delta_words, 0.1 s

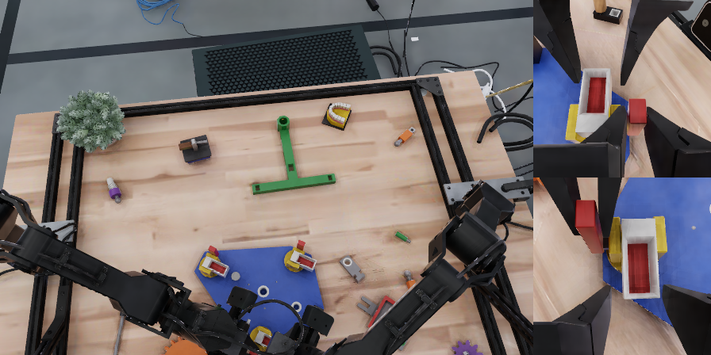R 15 838 20, -45 86 25, 45 -3 89, 35. L -43 816 16, 63 72 -29, -42 -1 -91, 10. Camera 884, -1 91 41, 100 2 0

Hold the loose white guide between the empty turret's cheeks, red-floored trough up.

R right 0 open 1 L right 2 away 5 tipaway 0 close 10
